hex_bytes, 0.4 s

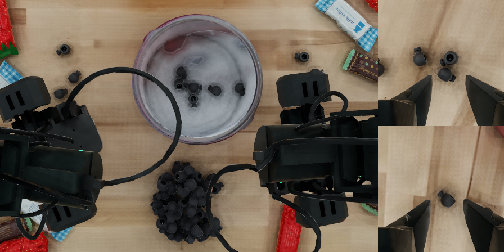R 145 685 -20, -20 98 -3, -14 0 99, 31. L -158 684 -19, 19 98 10, 38 2 -92, 32. Camera 713, 1 100 2, 100 -1 0

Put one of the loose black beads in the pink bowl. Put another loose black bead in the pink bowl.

7FE80388E800800800A7C7FF7FC899800800800A5F
